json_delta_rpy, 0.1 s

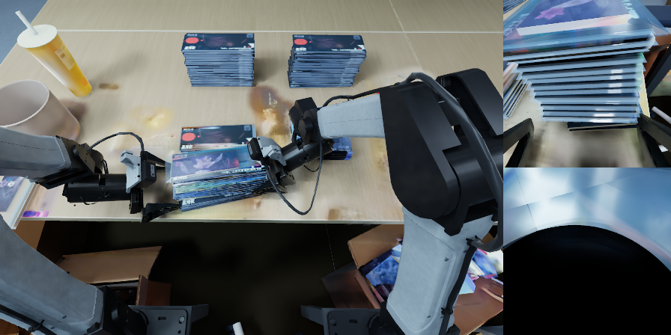R 309 13 25, -25 83 -51, 96 28 -2, 75. L 282 197 33, 23 -87 -44, -97 -24 -3, 98. Camera 61 10 544, 47 1 -88, 1 -100 0

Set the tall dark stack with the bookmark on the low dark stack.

{"right": {"grip": 0.50}, "left": {"position": {"x": 0.0, "y": -0.1, "z": 0.6}, "grip": 1.00}}
